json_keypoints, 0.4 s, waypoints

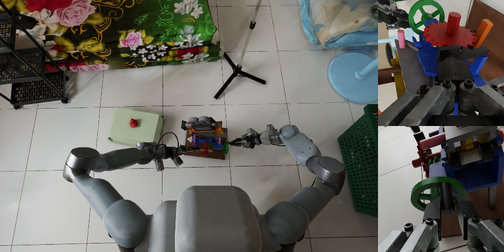R 415 -193 173, -3 88 -48, 96 -11 -26, 18. L 383 12 177, 21 -88 -42, -10 41 -91, 0. Camera 59 51 1515, 32 0 -95, 0 -100 0
{"right": {"points": [418.6, -298.3, 230.8, 396.4, -191.2, 177.9, 432.9, -195.3, 167.9]}, "left": {"points": [357.4, 118.1, 228.0, 382.0, 16.6, 168.1, 384.0, 8.4, 186.2]}}

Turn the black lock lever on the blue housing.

{"right": {"points": [417.9, -308.2, 237.4, 382.9, -199.9, 187.4, 445.3, -207.0, 170.5]}, "left": {"points": [359.6, 150.2, 232.3, 382.7, 53.4, 161.6, 387.0, 35.1, 202.5]}}
